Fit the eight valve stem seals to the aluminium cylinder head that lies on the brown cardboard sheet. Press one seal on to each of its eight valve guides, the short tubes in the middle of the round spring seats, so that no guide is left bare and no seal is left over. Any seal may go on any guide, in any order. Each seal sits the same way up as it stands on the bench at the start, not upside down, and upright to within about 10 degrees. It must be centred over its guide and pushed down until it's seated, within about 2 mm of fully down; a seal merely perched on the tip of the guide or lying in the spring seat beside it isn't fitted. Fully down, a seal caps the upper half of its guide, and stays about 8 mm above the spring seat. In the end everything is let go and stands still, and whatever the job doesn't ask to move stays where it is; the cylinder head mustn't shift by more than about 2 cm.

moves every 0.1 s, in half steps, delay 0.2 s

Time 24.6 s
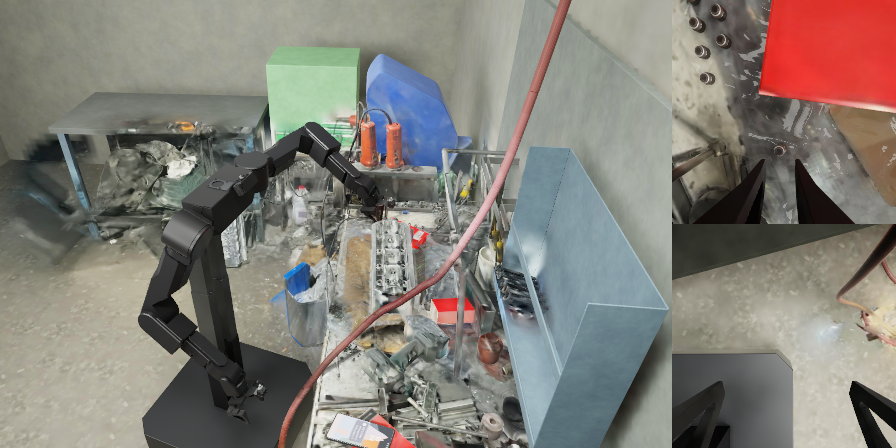C534 R428889522541590484464500407100e346803548 L542795681534594502454518413023e474713725

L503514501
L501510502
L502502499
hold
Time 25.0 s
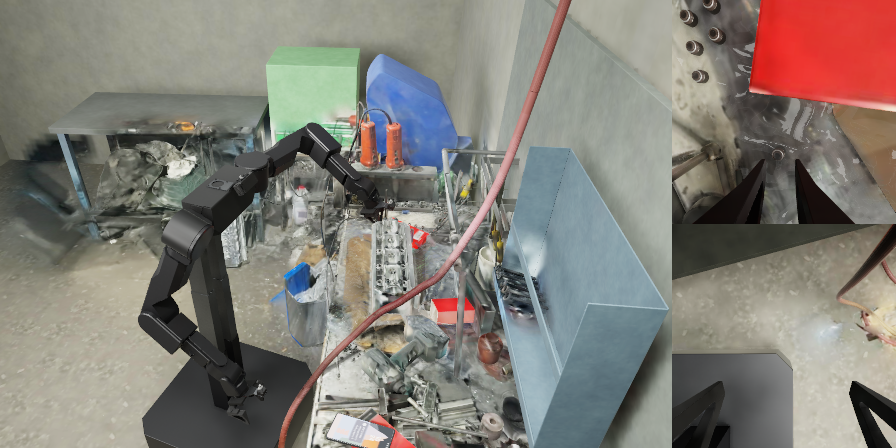C534 R428889522541590484464500407100e346803548 L542797682534594502454519413023e475714725

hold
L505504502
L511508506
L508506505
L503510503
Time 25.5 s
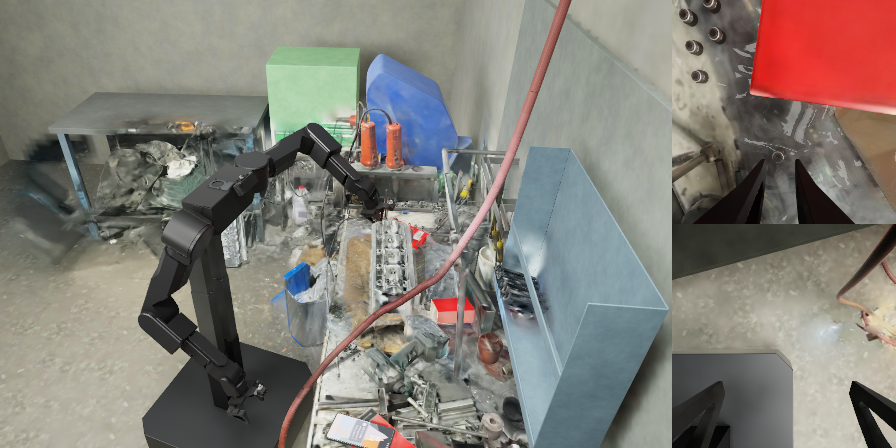C534 R428889522541590484464500407100e346803548 L543798682534594502454519413023e475714725

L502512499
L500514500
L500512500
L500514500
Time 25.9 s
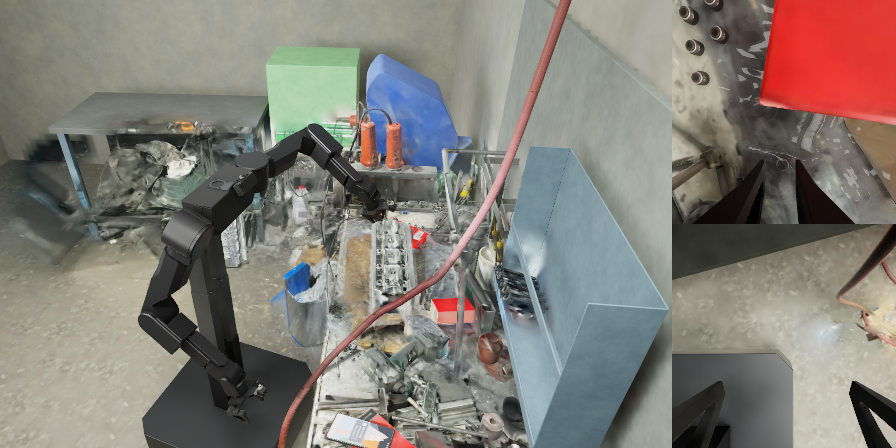C534 R428889522541590484464500407100e346803548 L544800683535594503455519413023e476714724

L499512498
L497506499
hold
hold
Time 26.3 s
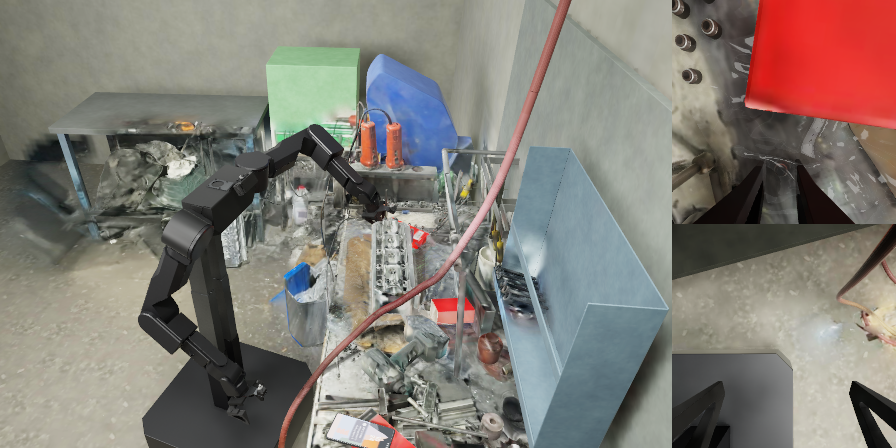C534 R428889522541590484464500407100e346803548 L544802683534594503455519413023e477715723

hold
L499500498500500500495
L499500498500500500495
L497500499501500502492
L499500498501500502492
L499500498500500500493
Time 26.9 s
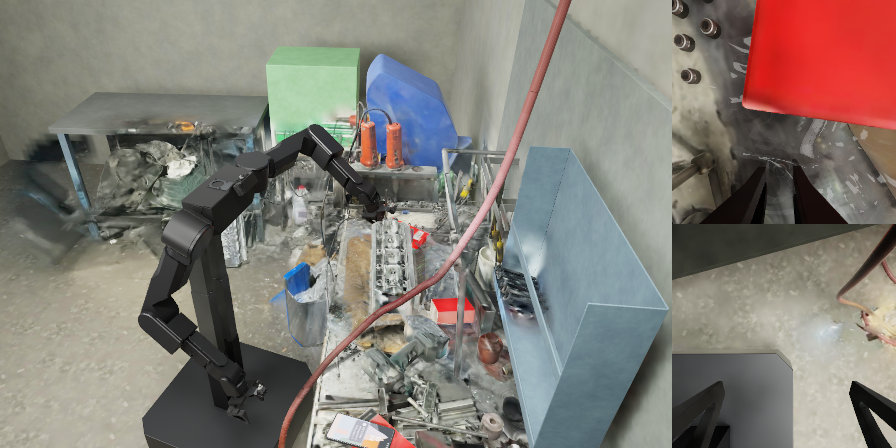C534 R428889522541590484464500407100e346803548 L544802683534594503455519413017e477715723

L500500500500500500495
L498500501500500500495
L498500501500500500495
L498500501500500500495
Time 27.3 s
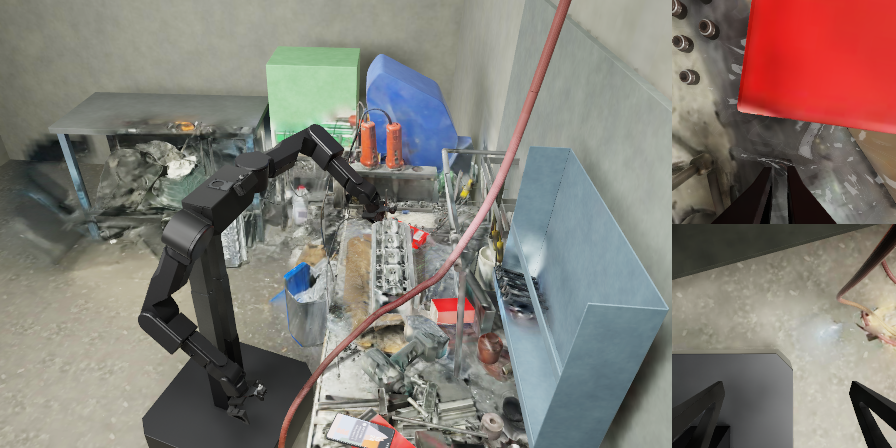C534 R428889522541590484464500407100e346803548 L544802682534594502455519413010e477715723

L499490503500500500495
L499480503500500500506
L503458501
L503440497
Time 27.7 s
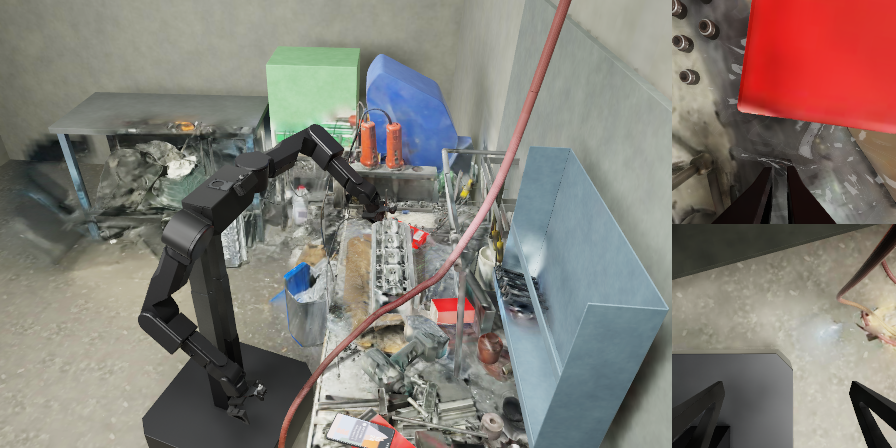C534 R428889522541590484464500407100e346803548 L544802683533594503455519413010e477715723

L509408496496498495500
L511388496495496493500
L520372484496490491500
L519368476496484491500
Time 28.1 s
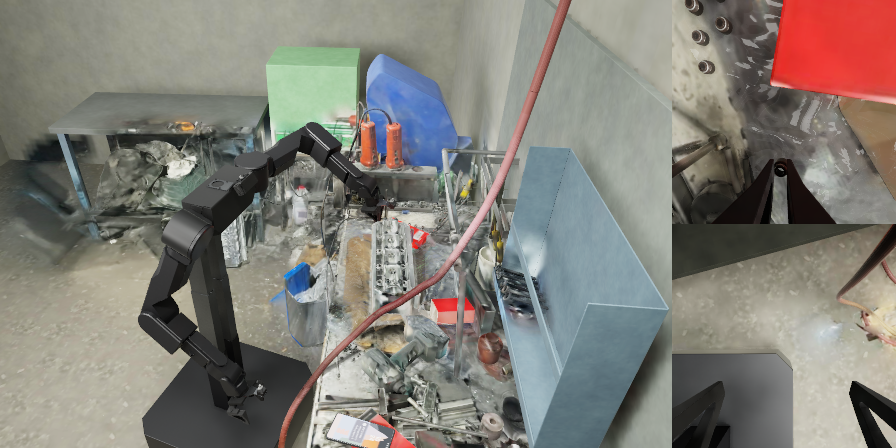C534 R428889522541590484464500407100e346803548 L542793683529596504455518412010e474712725

L529376446495480491500
L535384424495478491500
L541396399497482493500
L540398397497480493500
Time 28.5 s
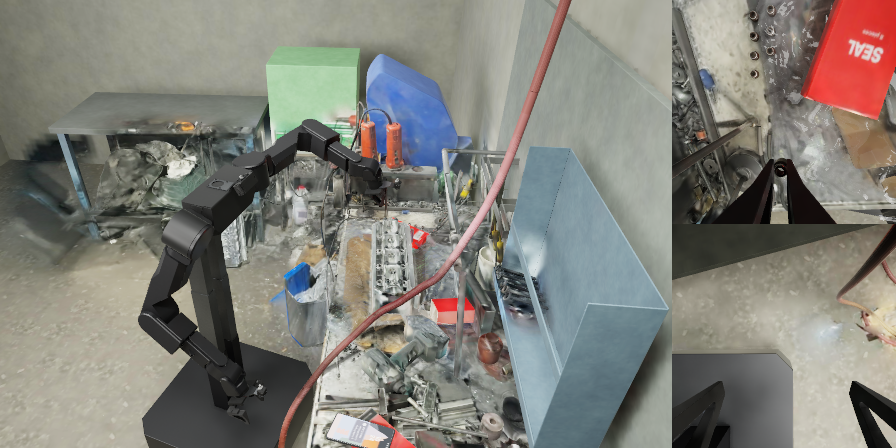C534 R428889523541590484464500407100e346803548 L545772681529595510471518406010e474709725

L531418411497482493500
L525434424497484493500
L518446435498484494500
L518458457498490494500
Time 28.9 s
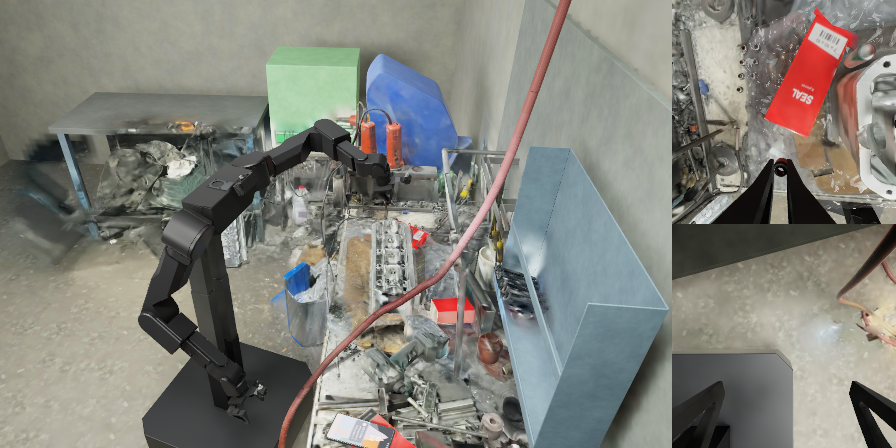C534 R428889523541590484464500407100e346803548 L549758662528595513485517403010e487703713

L509468450498490494500
L499474442499482496500e527454442
L499474423500486496500e533446425
L502470444502496493500
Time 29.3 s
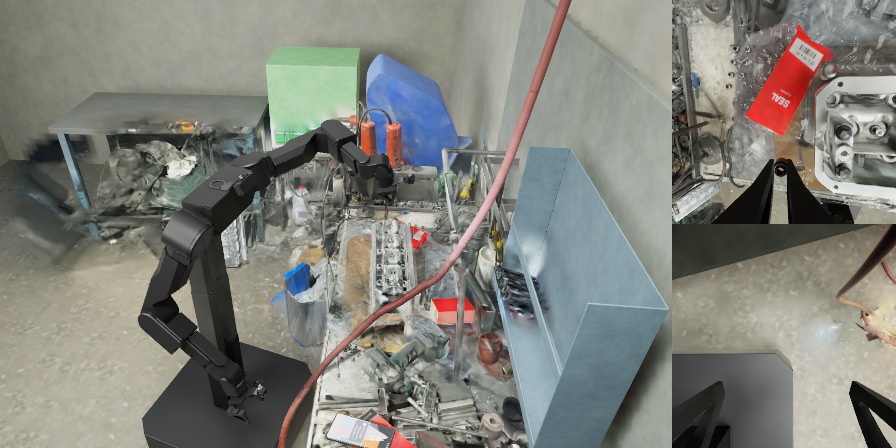C534 R428889522541590484464500407100e346803548 L550754652526595514496516401010e493700703

L500482451500496494500
L494490451499488496500
L496492444e517468444
L497514452501500497500e516482453
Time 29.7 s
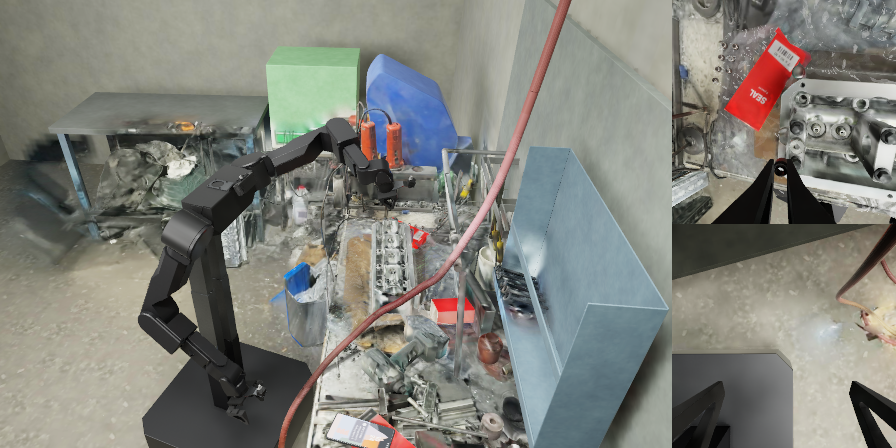C534 R428889522541590484464500407100e346803548 L549751641527595517503516401010e499694692

L507522478502496493500
L506544489
L503564501
L503556507
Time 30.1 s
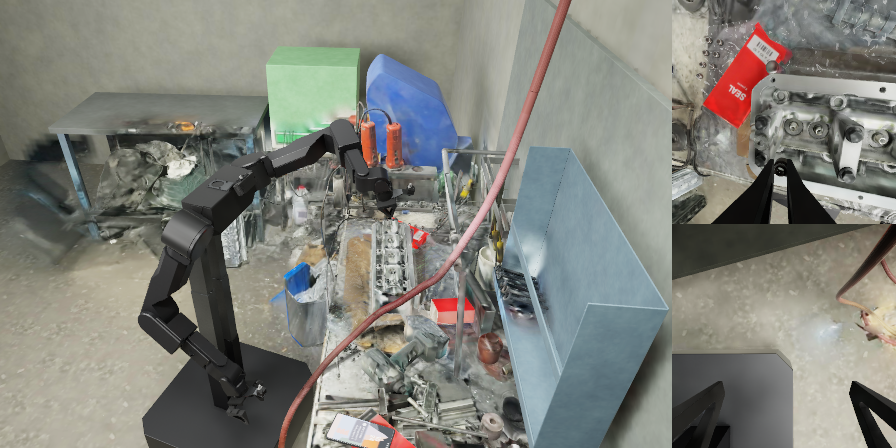C534 R428889522541590484464500407100e346803548 L548756632527595517504517402010e502693684

L505538507e503520503
L506528510e502514506
L505522513
L507522512
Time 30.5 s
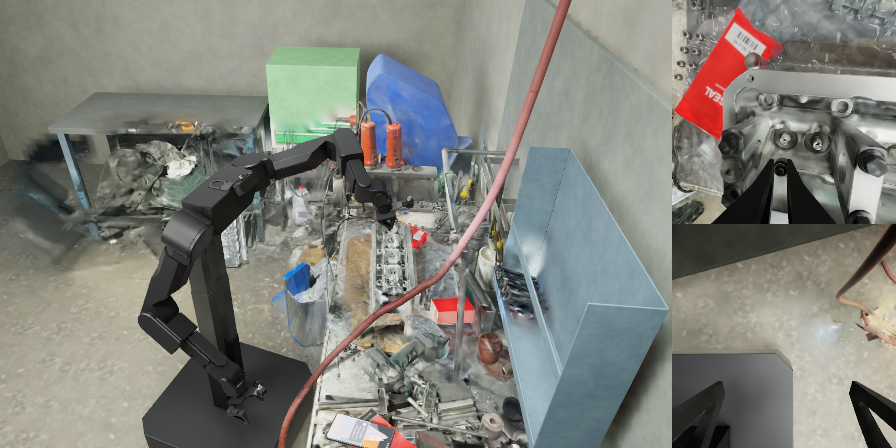C534 R428889522541590484464500407100e346803548 L548767632527595517502517401010e505701683

L505510509
L507504508
L509502507
L507510508
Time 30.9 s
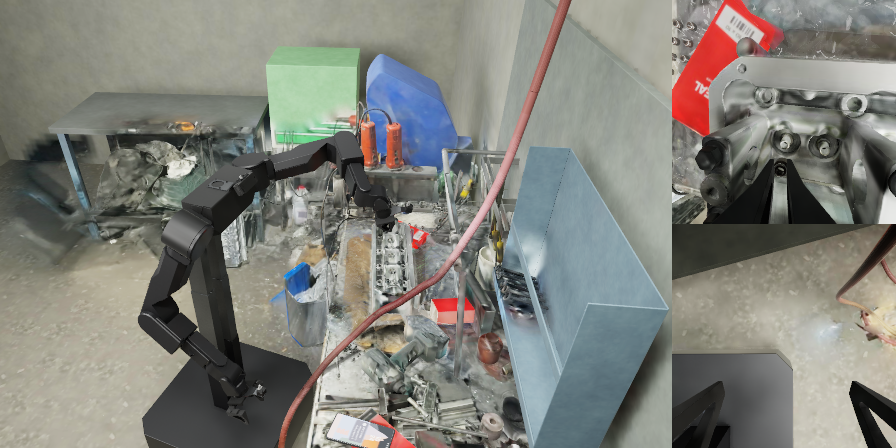C534 R428889522541590484464500407100e346803548 L547772633526595517502517402010e505704684

L505506507
L507504506
L508502505
L507504508
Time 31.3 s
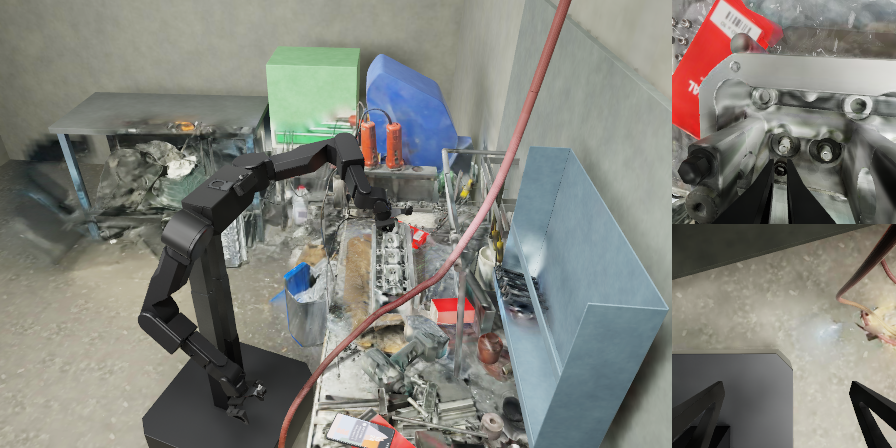C534 R428889522541590484464500407100e346803548 L547775633526595517503517402010e506706684

L507500508
L507494508
L508492505
L508492505
